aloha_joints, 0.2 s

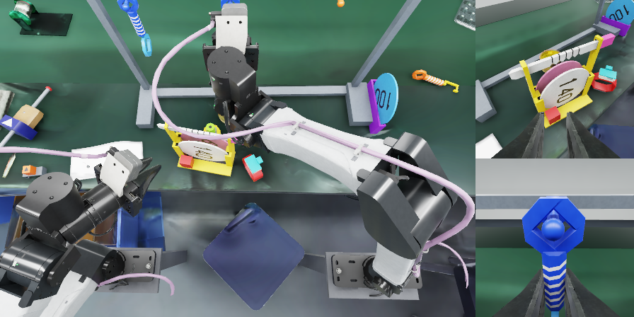R joints 48 118 84 31 47 1, 473 30 280, 100 2 -2, 2 -100 1, 16. L joints -18 22 21 -26 19 10, 202 191 188, 71 -56 -43, -62 -78 -1, 20. Camera 55 3 715, 30 2 -95, 2 -100 -2
[-0.306, 0.387, 0.373, -0.458, 0.328, 0.169, 0.22, 0.832, 2.053, 1.474, 0.545, 0.819, 0.018, 0.17]

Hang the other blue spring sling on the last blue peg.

[-0.306, 0.387, 0.373, -0.458, 0.328, 0.169, 0.22, 0.822, 2.069, 1.495, 0.559, 0.809, 0.012, 0.00]
